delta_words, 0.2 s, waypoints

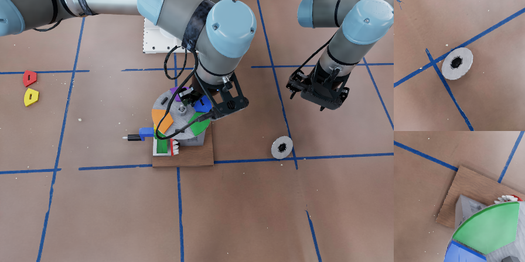R 34 566 365, -10 97 20, -90 0 -43, 47. L 353 626 398, 4 100 2, -89 3 46, 88. Camera 804, 4 90 43, 100 -4 0

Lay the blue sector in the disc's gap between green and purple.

R down 5 near 1 tipaway 0 close 39 L down 1 tipaway 0 close 1
